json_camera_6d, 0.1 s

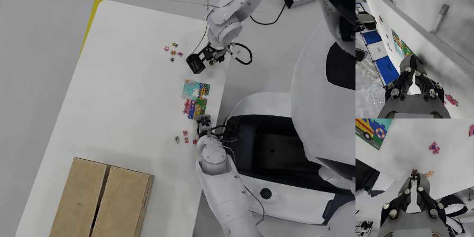R 140 -229 1017, 2 25 97, -50 -84 23, 12. L 90 -6 986, -6 -60 80, 5 80 60, 0. Camera 968, 0 -23 -97
{"right": {"position": [0.140, -0.229, 1.017], "rotation": [-0.866, 0.488, -0.107, -0.499, -0.837, 0.225], "gripper": 0.012}, "left": {"position": [0.090, -0.006, 0.986], "rotation": [0.997, -0.075, 0.025, 0.045, 0.800, 0.598], "gripper": 0.000}}

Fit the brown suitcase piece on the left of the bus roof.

{"right": {"position": [0.125, -0.205, 1.008], "rotation": [-0.603, 0.778, -0.176, -0.797, -0.581, 0.163], "gripper": 0.009}, "left": {"position": [0.091, 0.000, 0.990], "rotation": [0.997, -0.078, 0.022, 0.050, 0.809, 0.586], "gripper": 0.000}}
